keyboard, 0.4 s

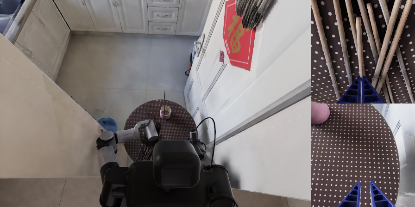R 238 1203 244, -7 74 67, 100 0 9, 16. L -66 1287 200, -7 98 -17, 93 0 -36, 5. Camera 1314, -1 92 39, 100 1 0

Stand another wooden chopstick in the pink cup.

R> x2 L> r30 w1 x5
